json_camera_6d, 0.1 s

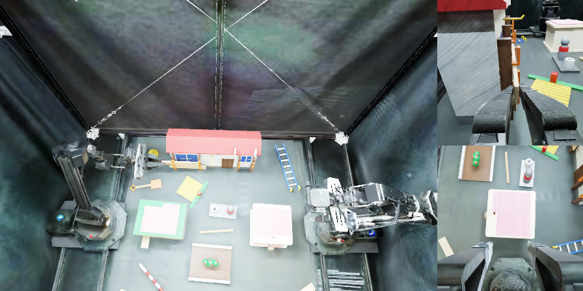R 293 205 901, -47 37 80, 1 -90 43, 38. L -234 72 1226, 100 3 1, -3 90 -43, 5. Camera 1238, 2 -43 -90
{"right": {"position": [0.293, 0.205, 0.901], "rotation": [-0.881, -0.209, -0.423, 0.010, -0.905, 0.426], "gripper": 0.038}, "left": {"position": [-0.234, 0.072, 1.226], "rotation": [0.023, -0.428, -0.904, -0.027, 0.903, -0.428], "gripper": 0.005}}

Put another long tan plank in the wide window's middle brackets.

{"right": {"position": [0.293, 0.205, 0.901], "rotation": [-0.882, -0.209, -0.423, 0.010, -0.905, 0.426], "gripper": 0.038}, "left": {"position": [-0.232, 0.072, 1.227], "rotation": [0.024, -0.430, -0.903, -0.023, 0.902, -0.430], "gripper": 0.000}}
